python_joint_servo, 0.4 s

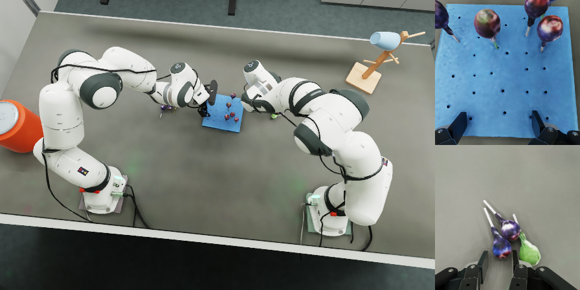R joints 66 38 -31 -111 0 125 119, 458 -252 21, -6 -44 -90, -98 -14 13, 34. L joints -25 32 -20 -123 -26 166 76, 429 73 18, -1 -37 -93, -100 5 0, 85. Camera -200 -5 1206, 34 2 -94, 9 -100 2
right.servo_j([1.146, 0.664, -0.533, -1.937, 0.008, 2.183, 2.081])
right.gripper.move(0.034)
left.servo_j([-0.435, 0.559, -0.345, -2.146, -0.447, 2.892, 1.332])
left.gripper.move(0.085)

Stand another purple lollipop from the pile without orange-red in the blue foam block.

right.servo_j([1.145, 0.646, -0.550, -1.985, -0.002, 2.217, 2.091])
right.gripper.move(0.035)
left.servo_j([-0.433, 0.557, -0.343, -2.147, -0.445, 2.890, 1.334])
